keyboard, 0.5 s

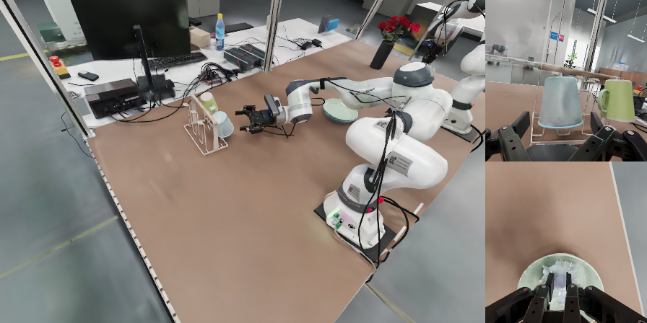R 1472 720 1708, 0 100 0, 92 0 40, 20. L 28 648 812, -96 1 -26, -26 -19 95, 88. Camera 760, 6 75 66, 100 -8 0

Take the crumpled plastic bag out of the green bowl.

R> a3 r49 q1 j1 x20 L> r1 x1
